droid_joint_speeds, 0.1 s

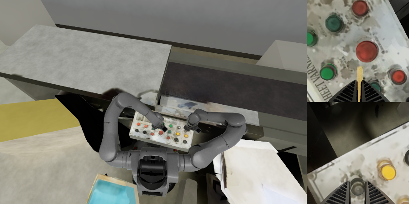R joints 50 -59 -153 -126 -84 49 21, 375 -304 39, 14 -7 -99, -77 62 -15, 25. L joints -41 5 127 -121 -55 52 -18, 376 -17 66, 19 0 -98, -75 65 -15, 5. Camera -122 -12 1354, 51 3 -86, 5 -100 -1

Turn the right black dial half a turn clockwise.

[-0.03, -0.03, 0.04, 0.05, 0.20, -0.04, 0.12, 0.82, -0.05, -0.02, -0.03, 0.04, 0.00, -0.02, -0.07, 0.97]
